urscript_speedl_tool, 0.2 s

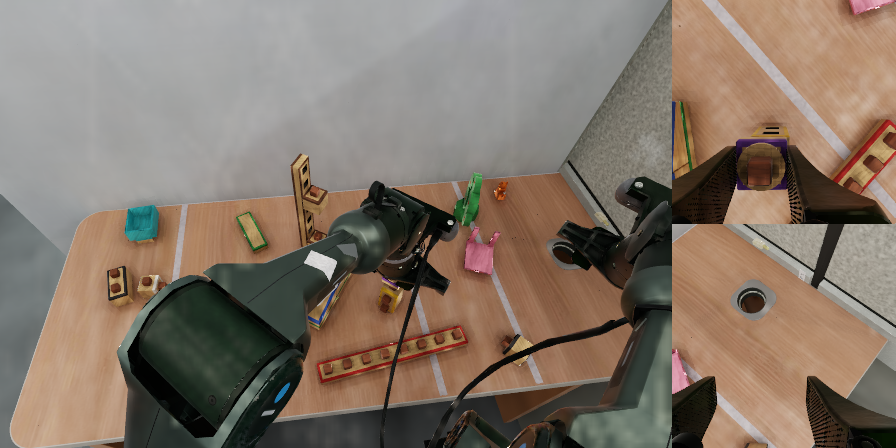R 376 460 264, 36 85 39, 74 1 -68, 56. L 97 556 313, 15 96 22, 83 0 -55, 30. Camera 657, 0 80 60, 100 0 0

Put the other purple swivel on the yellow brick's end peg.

speedl(in_tool([0.000, 0.000, 0.000, 0.00, 0.00, 0.00]), a=5) # right
rq_move(111) # right
speedl(in_tool([0.001, -0.001, 0.003, 0.00, 0.00, 0.00]), a=5) # left
rq_move(255) # left
